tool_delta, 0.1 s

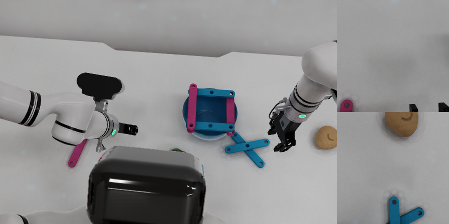R 258 916 415, -9 100 -2, 21 0 -98, 38. L -110 960 464, 18 90 39, 97 -10 -22, 34. Camera 1055, 0 88 47, 100 0 0

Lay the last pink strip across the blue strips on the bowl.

R500500500500500500500 L480466500502502503504
